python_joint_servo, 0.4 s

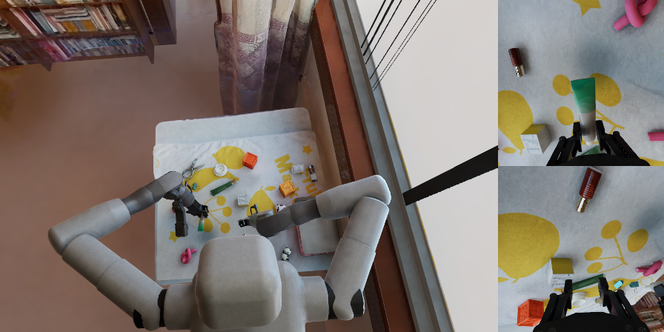R joints 90 31 -122 -124 -41 2 50, 286 -5 128, 25 30 -92, -35 91 20, 33. L joints -93 54 119 -103 21 -48 -44, 313 170 118, -20 -27 -94, 10 95 -29, 19. Camera 42 -12 1282, 38 -1 -92, -4 -100 0
right.servo_j([1.571, 0.545, -2.122, -2.164, -0.724, 0.032, 0.866])
right.gripper.move(0.033)
left.servo_j([-1.615, 0.938, 2.082, -1.795, 0.370, -0.830, -0.762])
left.gripper.move(0.019)

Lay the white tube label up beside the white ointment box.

right.servo_j([1.652, 0.747, -2.261, -2.289, -1.116, 0.055, 0.693])
right.gripper.move(0.034)
left.servo_j([-1.619, 0.797, 2.115, -1.585, -0.030, -0.817, -0.840])
left.gripper.move(0.000)
